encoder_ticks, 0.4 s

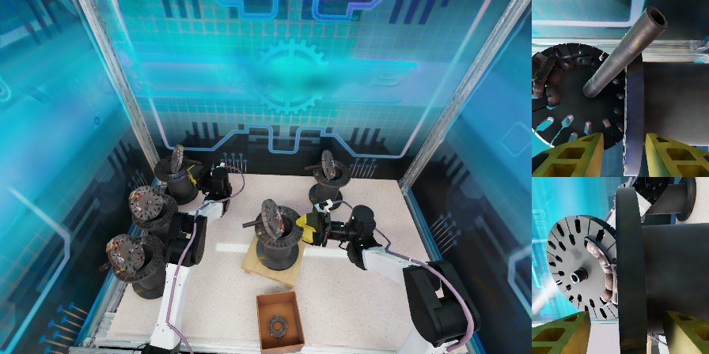R joints 15 103 52 48 -72 89, 353 -46 229, 5 100 0, -2 0 -100, 45. L joints -8 147 108 38 -68 89, 623 373 165, 51 86 0, 0 0 -100, 29. Camera -59 43 895, 68 3 -73, 5 -100 1
2216,3220,2643,2599,1231,3061,45,1961,3722,3281,2481,1279,3062,29

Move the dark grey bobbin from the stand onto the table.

2220,3221,2643,2588,1230,3057,44,1964,3726,3276,2483,1283,3071,29
